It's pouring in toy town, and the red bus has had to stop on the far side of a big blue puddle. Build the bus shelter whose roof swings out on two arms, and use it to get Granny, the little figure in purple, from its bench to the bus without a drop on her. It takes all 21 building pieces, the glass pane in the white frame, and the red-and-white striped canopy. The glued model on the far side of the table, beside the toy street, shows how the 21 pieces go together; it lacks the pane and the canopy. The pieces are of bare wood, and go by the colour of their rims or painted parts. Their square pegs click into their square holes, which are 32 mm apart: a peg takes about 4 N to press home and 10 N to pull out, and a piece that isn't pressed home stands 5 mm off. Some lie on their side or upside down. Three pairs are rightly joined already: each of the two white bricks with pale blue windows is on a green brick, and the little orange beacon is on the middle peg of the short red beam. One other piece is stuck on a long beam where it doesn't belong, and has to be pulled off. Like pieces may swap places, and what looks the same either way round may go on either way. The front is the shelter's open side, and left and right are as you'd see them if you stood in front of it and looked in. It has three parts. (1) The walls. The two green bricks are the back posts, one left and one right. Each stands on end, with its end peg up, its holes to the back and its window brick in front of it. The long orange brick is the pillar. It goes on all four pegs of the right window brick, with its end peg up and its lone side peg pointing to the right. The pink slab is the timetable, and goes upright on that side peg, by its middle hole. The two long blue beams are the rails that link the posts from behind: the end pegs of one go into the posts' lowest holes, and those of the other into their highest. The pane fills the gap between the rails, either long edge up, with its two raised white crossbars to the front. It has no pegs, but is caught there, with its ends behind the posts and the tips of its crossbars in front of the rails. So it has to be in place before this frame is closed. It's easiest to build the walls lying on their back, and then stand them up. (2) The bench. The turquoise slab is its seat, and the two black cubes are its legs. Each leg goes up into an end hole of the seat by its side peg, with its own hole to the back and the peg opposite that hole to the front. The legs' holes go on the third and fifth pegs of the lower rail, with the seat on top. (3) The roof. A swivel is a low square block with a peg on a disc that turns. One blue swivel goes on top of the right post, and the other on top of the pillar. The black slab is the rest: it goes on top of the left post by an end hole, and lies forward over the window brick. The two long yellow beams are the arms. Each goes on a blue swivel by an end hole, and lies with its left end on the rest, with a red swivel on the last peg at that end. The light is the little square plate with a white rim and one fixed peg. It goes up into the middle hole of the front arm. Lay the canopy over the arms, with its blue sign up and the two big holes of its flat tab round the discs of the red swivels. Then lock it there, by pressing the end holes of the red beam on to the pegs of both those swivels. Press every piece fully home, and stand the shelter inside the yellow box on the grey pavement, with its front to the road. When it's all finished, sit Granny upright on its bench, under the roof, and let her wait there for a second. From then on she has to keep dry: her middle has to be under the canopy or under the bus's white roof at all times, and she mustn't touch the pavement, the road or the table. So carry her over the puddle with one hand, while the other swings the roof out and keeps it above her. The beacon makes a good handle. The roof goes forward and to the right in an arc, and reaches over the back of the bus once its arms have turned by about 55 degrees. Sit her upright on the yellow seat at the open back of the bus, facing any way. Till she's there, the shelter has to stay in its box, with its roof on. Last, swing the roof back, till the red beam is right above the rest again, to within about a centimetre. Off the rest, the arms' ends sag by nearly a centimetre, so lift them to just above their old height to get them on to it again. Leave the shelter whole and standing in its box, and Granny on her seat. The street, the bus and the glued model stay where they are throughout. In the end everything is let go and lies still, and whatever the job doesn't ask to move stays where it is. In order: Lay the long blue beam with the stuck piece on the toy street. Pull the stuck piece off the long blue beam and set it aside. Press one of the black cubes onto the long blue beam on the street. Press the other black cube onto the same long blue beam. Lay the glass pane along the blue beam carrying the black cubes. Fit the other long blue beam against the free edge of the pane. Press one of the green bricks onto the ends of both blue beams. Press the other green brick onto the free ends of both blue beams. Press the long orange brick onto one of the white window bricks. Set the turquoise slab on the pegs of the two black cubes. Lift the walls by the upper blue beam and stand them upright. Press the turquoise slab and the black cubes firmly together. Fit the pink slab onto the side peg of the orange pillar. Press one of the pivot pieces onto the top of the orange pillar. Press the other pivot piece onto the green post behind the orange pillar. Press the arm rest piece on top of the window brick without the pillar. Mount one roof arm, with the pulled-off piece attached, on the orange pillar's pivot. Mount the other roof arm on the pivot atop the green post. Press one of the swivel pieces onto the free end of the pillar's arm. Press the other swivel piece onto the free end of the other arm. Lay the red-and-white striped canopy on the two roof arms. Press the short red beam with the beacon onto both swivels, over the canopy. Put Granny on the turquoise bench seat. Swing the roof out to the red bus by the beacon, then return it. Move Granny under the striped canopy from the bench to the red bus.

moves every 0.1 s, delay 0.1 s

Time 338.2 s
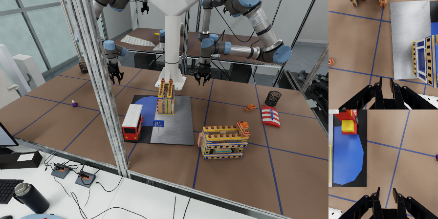C539 R402677548500600499401500510045 L573669526500600500402500518029

L607517469500505500500
L608518469500505500500
L608518469500505500500
L608518469500505500500
L608519469500505500500
